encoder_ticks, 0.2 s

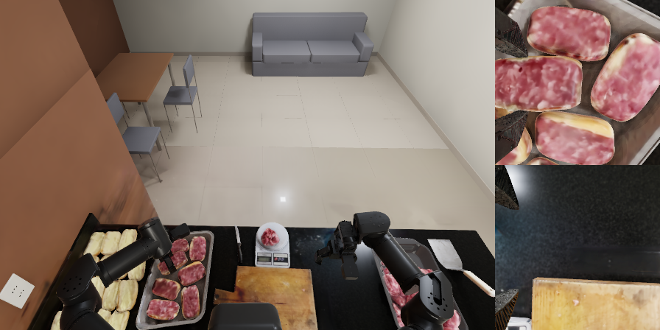R joints -79 -62 78 -81 17 -71 78, 422 -344 130, 0 0 -100, 0 100 0, 95. L joints -83 59 -89 -103 35 79 -45, 442 354 54, 0 0 -100, -79 -61 0, 67. Camera -43 -23 1188, 70 3 -71, 3 -100 -1
1147,1341,2941,1125,2245,1236,2933,95,1109,2721,1031,878,2449,2946,1535,67

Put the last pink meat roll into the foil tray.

1147,1341,2941,1125,2245,1236,2933,95,1134,2713,1037,895,2451,2929,1553,64
